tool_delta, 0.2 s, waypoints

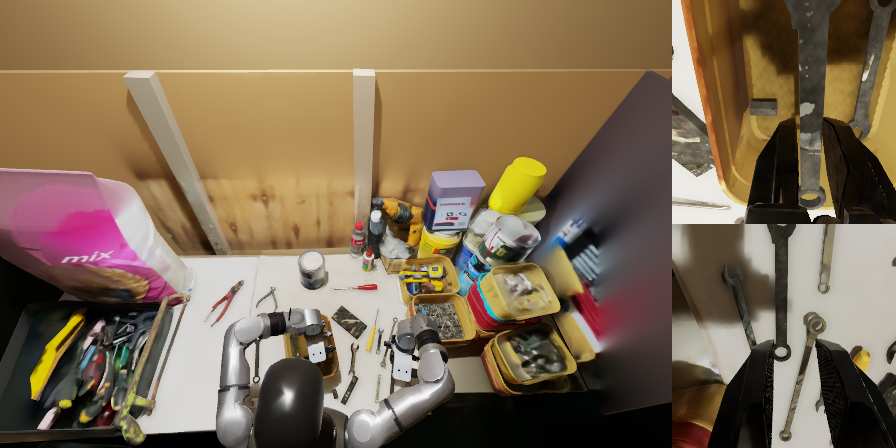R 210 933 248, -3 98 -18, -98 1 20, 22. L -52 949 313, 0 100 1, -97 0 -24, 13. Camera 1051, 2 75 66, 100 -2 0

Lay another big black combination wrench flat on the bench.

R500499500500500500499 L501499494499501499488
